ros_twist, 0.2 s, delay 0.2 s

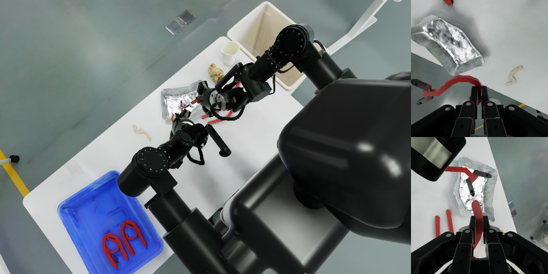R 419 -82 216, 53 4 -84, 80 -36 49, 13. L 413 45 198, 52 -7 -85, -34 90 -28, 8. Camera 112 169 1121, 19 -18 -96, -67 -74 0

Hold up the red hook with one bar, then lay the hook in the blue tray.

right_twist: {linear: {x: 0.003, y: 0.014, z: 0.000}, angular: {x: 0.00, y: 0.00, z: -0.04}}
right_gripper: {position: 0.000}
left_twist: {linear: {x: 0.000, y: 0.000, z: 0.000}, angular: {x: 0.00, y: 0.00, z: 0.00}}
left_gripper: {position: 0.000}
